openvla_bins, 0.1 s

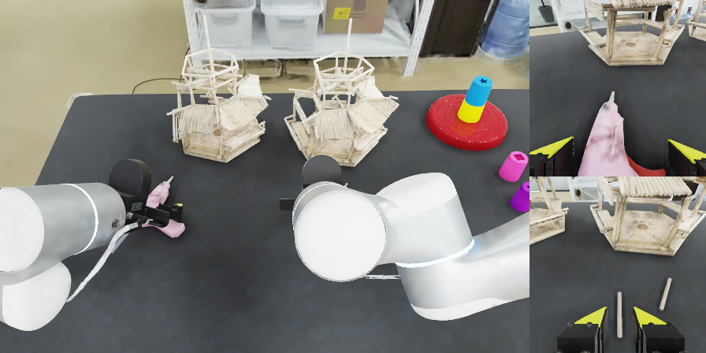R 97 47 841, 4 -6 100, 100 2 -3, 22. L -210 55 861, 26 -3 96, 94 24 -25, 85. Camera 690, -2 -67 -74

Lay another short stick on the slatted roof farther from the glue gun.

128 128 128 128 128 128 71 128 128 128 128 128 128 255
